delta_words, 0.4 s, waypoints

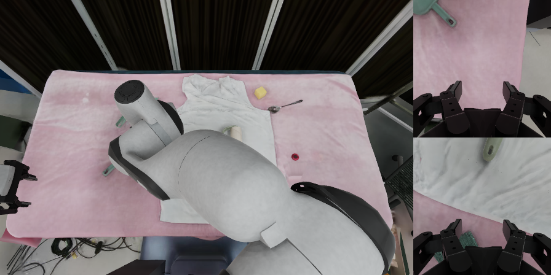R -168 744 271, 1 100 0, 38 -1 -92, 60. L -515 646 86, 0 100 0, 1 0 -100, 60. Camera 851, 0 93 36, 100 0 0

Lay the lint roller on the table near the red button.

R right 177 down 4 away 32 cw 20 tipleft 1 close 1
